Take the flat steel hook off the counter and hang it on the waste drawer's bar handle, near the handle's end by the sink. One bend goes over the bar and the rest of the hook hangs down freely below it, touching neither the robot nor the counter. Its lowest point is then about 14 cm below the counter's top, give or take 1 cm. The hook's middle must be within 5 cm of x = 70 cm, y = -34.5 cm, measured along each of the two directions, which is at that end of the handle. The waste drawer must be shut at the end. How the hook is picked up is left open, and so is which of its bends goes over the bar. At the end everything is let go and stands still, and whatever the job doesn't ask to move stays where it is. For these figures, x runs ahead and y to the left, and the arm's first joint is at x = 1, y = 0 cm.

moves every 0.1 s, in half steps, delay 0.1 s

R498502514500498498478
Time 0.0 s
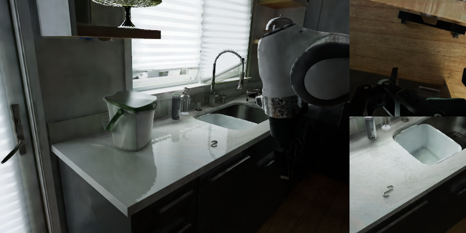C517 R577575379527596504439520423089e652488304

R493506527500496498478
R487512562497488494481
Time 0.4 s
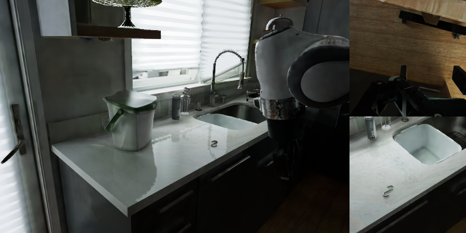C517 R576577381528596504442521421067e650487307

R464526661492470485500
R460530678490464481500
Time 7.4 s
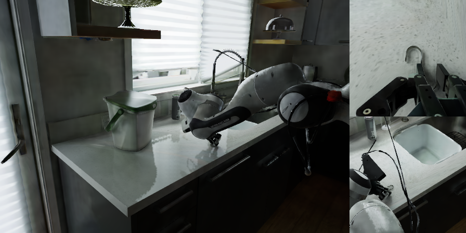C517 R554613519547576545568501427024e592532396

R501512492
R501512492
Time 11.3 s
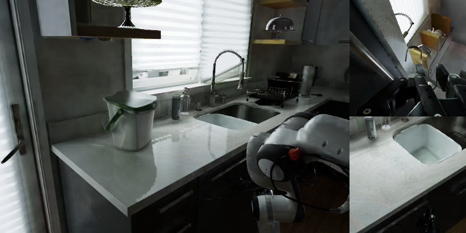C517 R605625510508445583573447458024e580560394

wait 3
R502496498
R502496498
R502496498
R502496498
R502496498
R502496498
hold
hold
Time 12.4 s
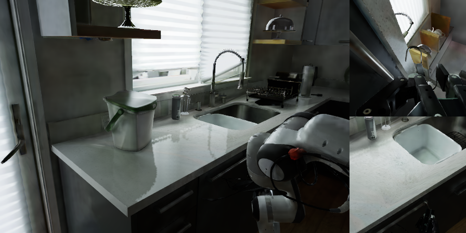C517 R605626509508445583573447458024e580560394

hold
hold
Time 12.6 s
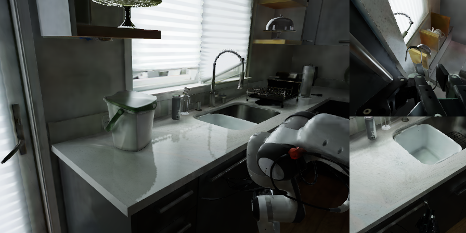C517 R605625509508445583573447458024e580560394

hold
hold
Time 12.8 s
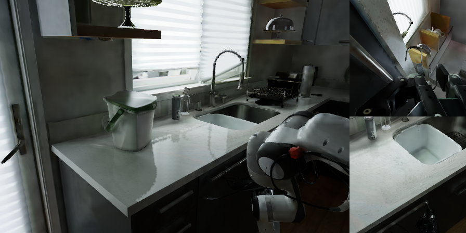C517 R606625509508446583573447458024e580559394

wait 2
R496504504
R495508507
R493510509
R491514511
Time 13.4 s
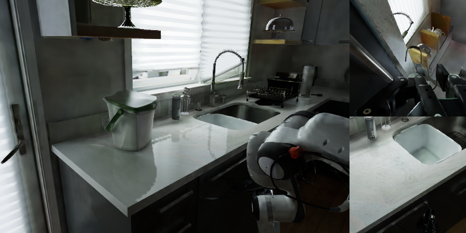C517 R605625509508446584574447458024e580559394

R490516515
R488518517
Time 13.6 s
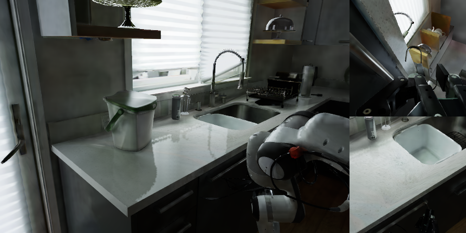C517 R605626509508446584574447458024e580559394

R488522521
R491524523
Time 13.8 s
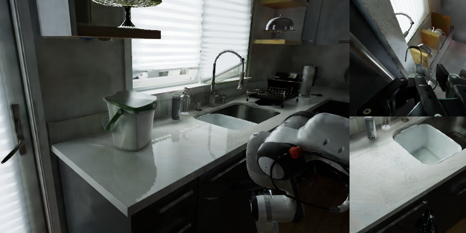C517 R604625509508446584574447458024e580559394

R491528523
R489528525
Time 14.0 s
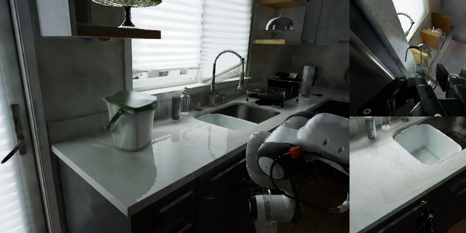C517 R603626510509446584574447458024e581560394

R489528523
R489528523
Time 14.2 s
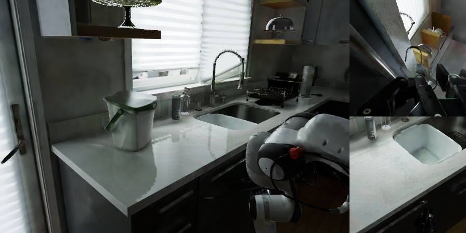C517 R602626511509446584574447458024e581560395

R487528524
R490526521
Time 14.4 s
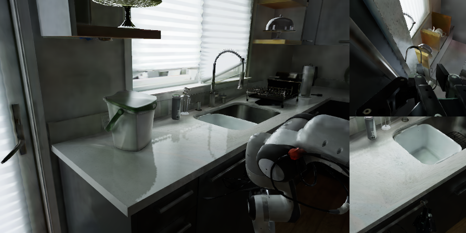C517 R602627512509446584574447458024e581561395

R488526521
R489526523
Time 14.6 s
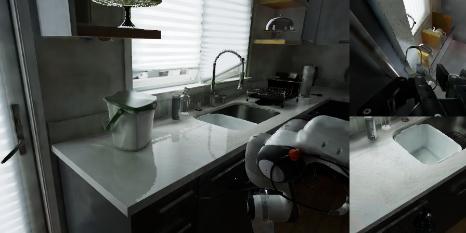C517 R601627512509446583574447458024e581562395

R487528524
R487528524
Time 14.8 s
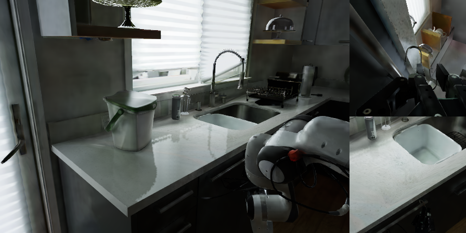C517 R600628513509446583574447458024e581562395

R489530523
R488532521
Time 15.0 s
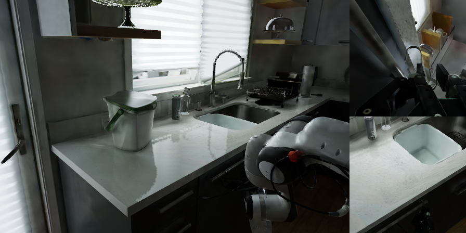C517 R600628514509446583574447458024e581563395

R490536519
R490538517
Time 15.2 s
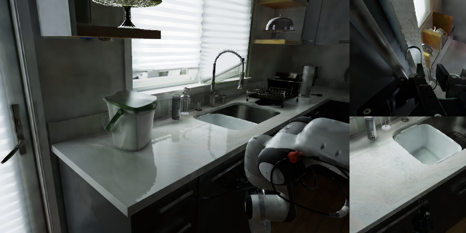C517 R599629515509446583574447458024e582564395

R492540517
R494540515
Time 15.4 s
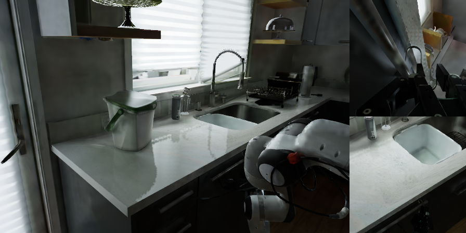C517 R599630515509446583574447458024e582565396

R497540512
R499538510
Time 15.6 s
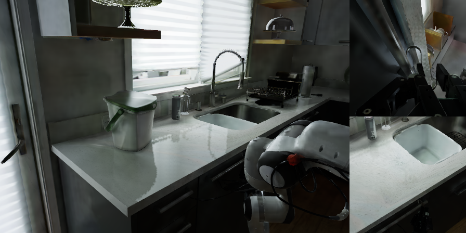C517 R598631515509446584574447458024e582566396

R503538506
R504536502
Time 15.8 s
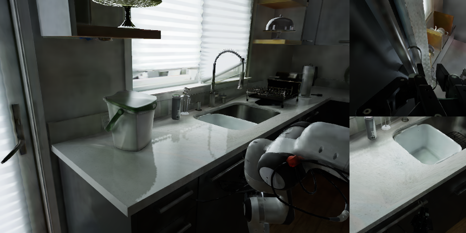C517 R599633515509446584574447458024e583568396

R504534500e515528508
R506530499e515526508
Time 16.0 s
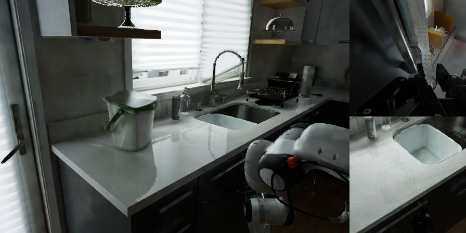C517 R599634515509446584574447458024e583568396

R504524500
R504518500
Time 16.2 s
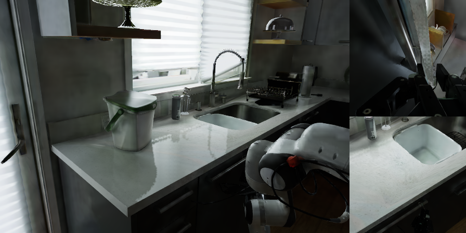C517 R600635515509447584574447459024e584569397

R500516500
R498514500
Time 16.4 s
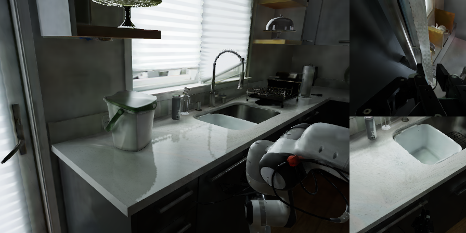C517 R600636515509447584574447459024e584569397

R498514500
R498514500
R498514500
R498514502
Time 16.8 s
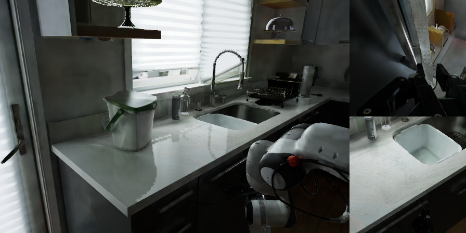C517 R600636515509447584574447459024e584569397

R498512502
R500506502
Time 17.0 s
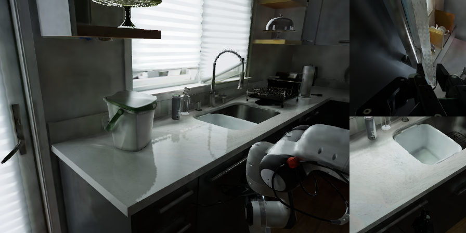C517 R600637515508446584574447458024e584570397

hold
hold
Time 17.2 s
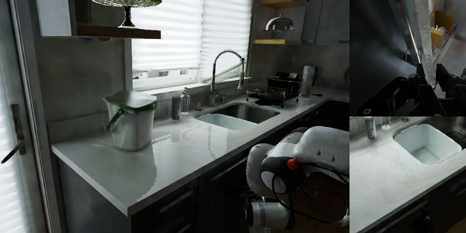C517 R600638515508446584574447458024e585572397

hold
hold
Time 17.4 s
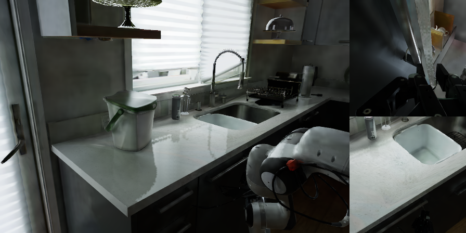C517 R600638515508446583574447458024e585572397

hold
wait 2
R502498500500502502514
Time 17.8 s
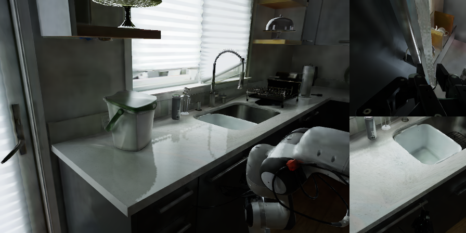C517 R600638515508445583574447458024e585572397

R502498500500502502510
R504498502500502502523
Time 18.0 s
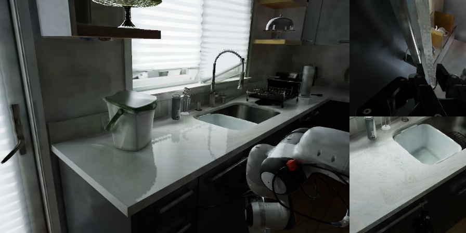C517 R600638515508445583574447458024e585572397

R504498504500502502515
R504498504500502502525
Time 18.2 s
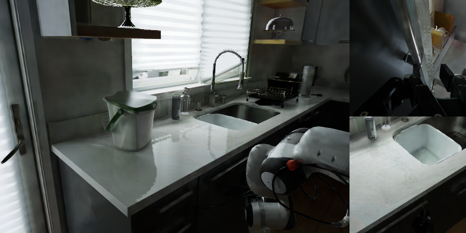C517 R600638515508445583574447458038e585572397

R504498504500502502518
R504500496498502500509
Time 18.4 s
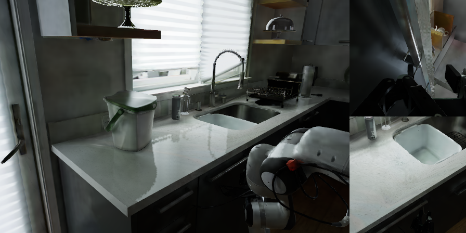C517 R600638515508445583574447458054e585572397

R503500488
R505500469e496480500
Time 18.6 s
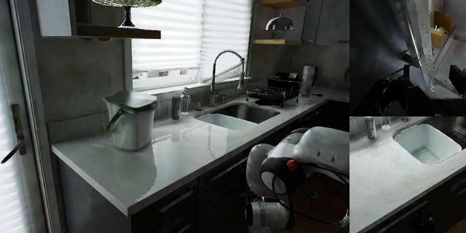C517 R600638515508445583574447458060e585572397

R509498451e492472497
R521494437
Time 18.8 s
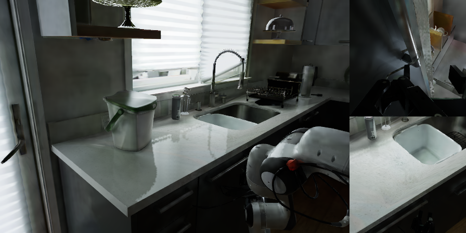C517 R600638514508445583573447457059e585572397

R529490436
R534486442
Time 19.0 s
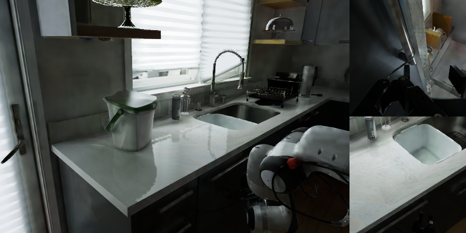C517 R602638510508445583572446457059e585571397

R527484453499498506500
R524484459499496506500
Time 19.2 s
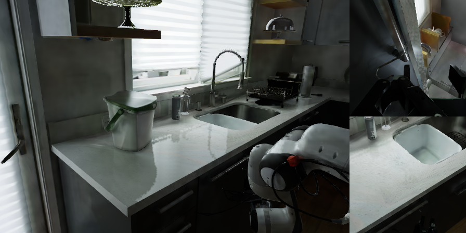C517 R604638507508445583571445456059e584570397

R518484464499496506500
R517484468499496506500
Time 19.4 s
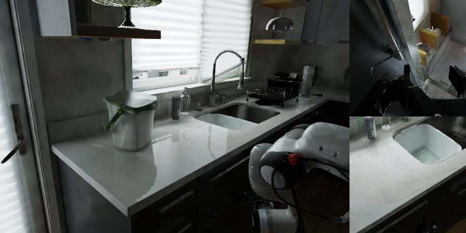C517 R606638505508445583572445456059e584569397

R515484470499498506500
R513484472499498506500
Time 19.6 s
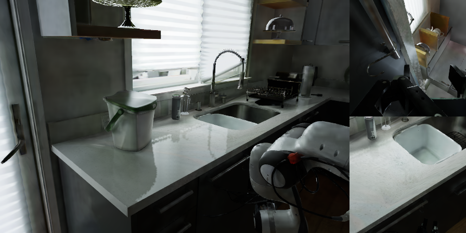C517 R607637503508445583572445457059e584568397

R509484475499498506500
R509484475499496506500
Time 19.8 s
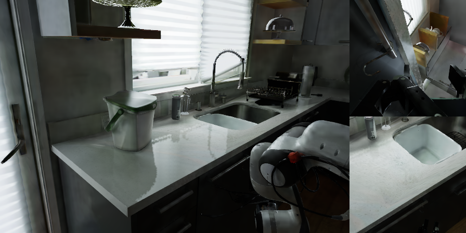C517 R608637502509445583572445456059e584567397

R511484475499496506500
R510486479499496506500
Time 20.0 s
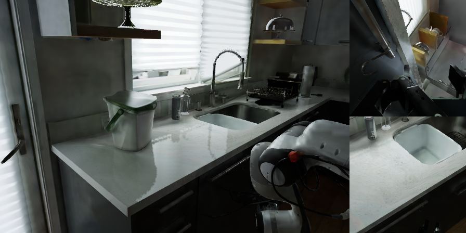C517 R609636502509445583572446456059e584566397

R506488481499496506500
R502488486499496506500
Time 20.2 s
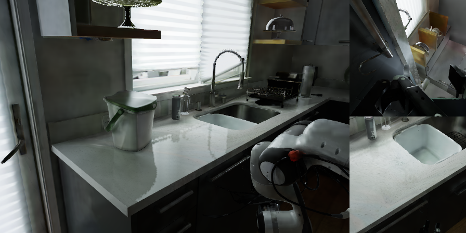C517 R610636501509445583572446457059e584566397

R501490488499498506500
R499490488499498506500
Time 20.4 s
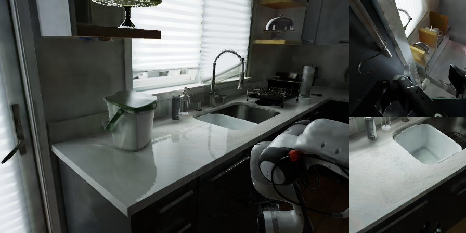C517 R610636501509445583572446457059e584566397

R499490488498498504500
R499492490
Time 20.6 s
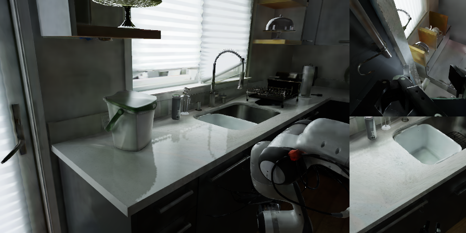C517 R610635500509445583572446457059e583565397

R501494492
R502496496
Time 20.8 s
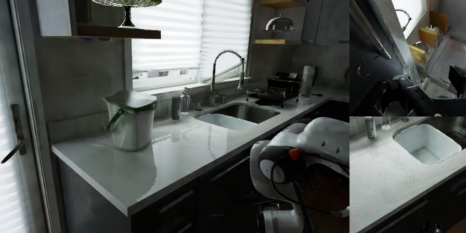C517 R610635499509446583573447457059e583564396

hold
hold
